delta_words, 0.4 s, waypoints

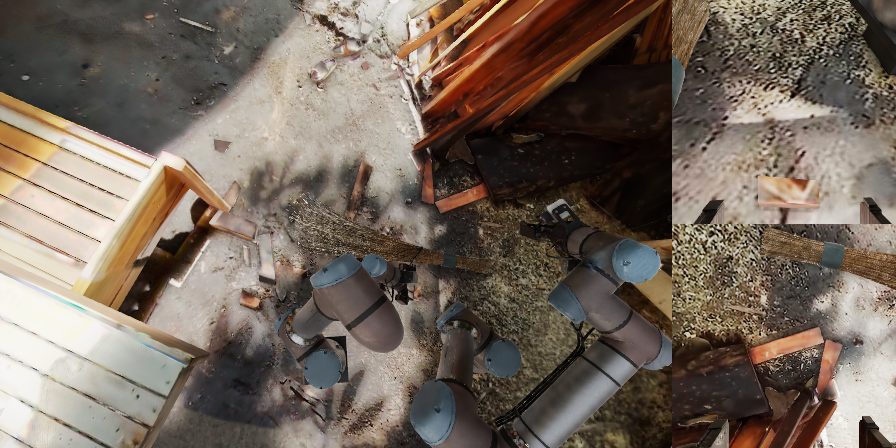R 561 873 242, -1 87 50, -100 1 -4, 88. L 300 1305 96, 59 79 -19, -18 -10 -98, 88. Camera 1396, 0 96 27, 100 0 0

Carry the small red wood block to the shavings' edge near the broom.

L left 23 up 40 away 6 tipaway 0
